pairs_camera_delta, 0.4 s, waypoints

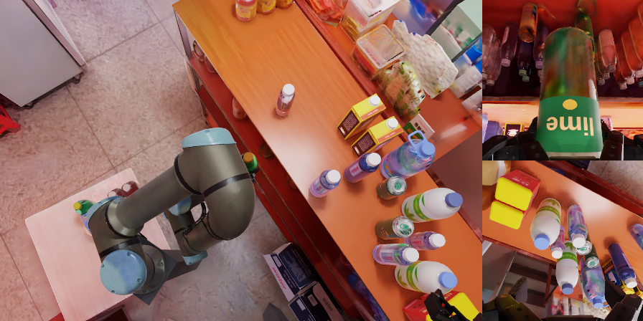R 448 300 776, 29 -20 94, -85 -51 15, 88. L 33 7 1257, 72 -38 58, -58 -79 19, 63. Camera 2058, 0 -24 -97

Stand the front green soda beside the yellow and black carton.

L: position x=+23 y=-14 z=-133 rotation rx=-0.2 ry=+0.2 rz=+1.6 grip=-40
